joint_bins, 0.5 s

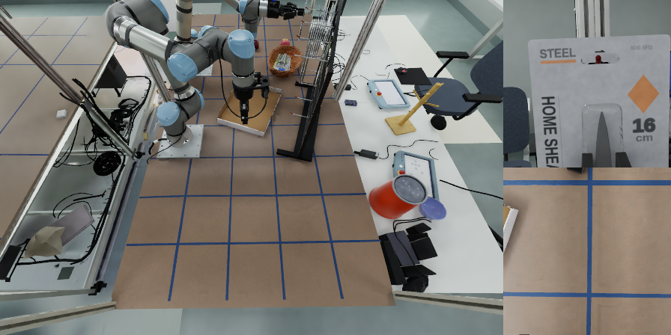R joints 53 -103 99 -87 -89 -37, 402 -504 357, 0 0 -100, 1 -100 0, 88. L joints -103 -108 -104 31 89 0, 690 77 485, 97 -23 0, -23 -97 -2, 16. Camera 433 -1113 997, -1 48 -87, 100 -1 -1

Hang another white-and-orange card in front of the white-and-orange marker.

128 128 128 128 128 128 255 128 121 135 128 128 128 0
